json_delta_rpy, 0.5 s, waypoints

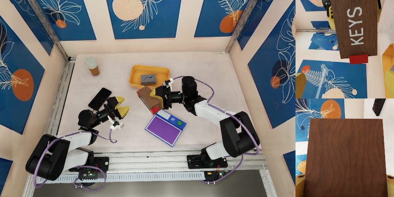R 263 -38 213, 4 99 -14, -6 -14 -99, 72. L 237 107 216, 44 -89 14, 6 -12 -99, 93. Camera -172 -12 961, 51 0 -86, -2 -100 -2

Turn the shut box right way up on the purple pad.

{"right": {"position": {"x": -2.3, "y": 0.7, "z": 17.1}, "rotation": {"roll": 2.9, "pitch": -2.2, "yaw": 1.6}, "grip": 0.67}, "left": {"position": {"x": -0.5, "y": -0.9, "z": 0.0}, "rotation": {"roll": 0.1, "pitch": -0.4, "yaw": -0.6}}}
